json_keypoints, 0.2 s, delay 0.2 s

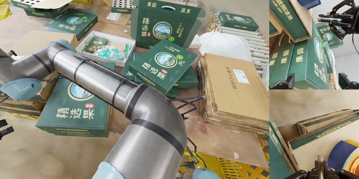R 507 394 286, 40 22 -89, 45 80 39, 9. L 315 418 251, 55 -79 -27, -8 -37 92, 87. Camera 77 3 767, 56 -16 -81, -16 -98 8
{"right": {"points": [459.2, 368.3, 393.1, 500.1, 382.6, 280.2, 513.3, 406.1, 291.8]}, "left": {"points": [248.8, 512.6, 283.8, 310.8, 397.9, 300.6, 319.2, 438.1, 201.5]}}

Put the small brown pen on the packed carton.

{"right": {"points": [470.4, 373.0, 369.8, 513.4, 390.5, 258.7, 522.6, 406.8, 266.7]}, "left": {"points": [248.6, 512.5, 284.0, 310.7, 397.8, 300.9, 319.1, 438.2, 201.5]}}
